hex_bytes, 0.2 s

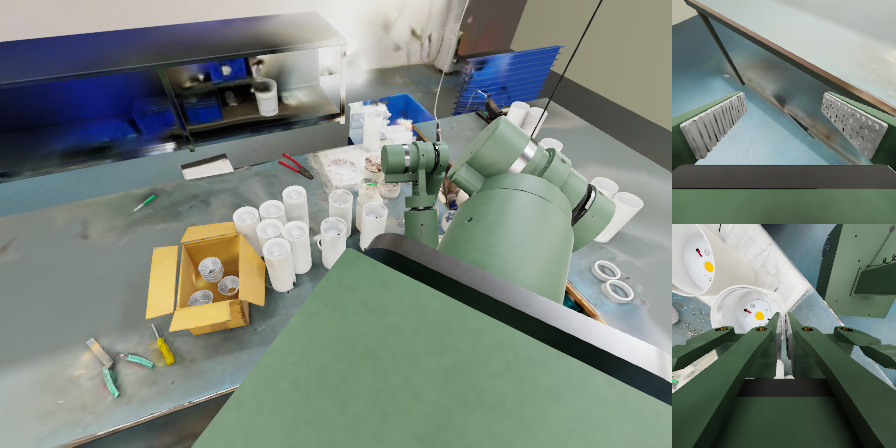R 194 707 506, -1 100 0, -47 0 -88, 4. L -691 798 -118, -61 69 39, 53 -1 85, 85. Base. Head -58 48. Camera 904, 0 74 67, 100 0 0

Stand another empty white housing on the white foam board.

8197F3803801803810FFF800800800800800800000800800800800800
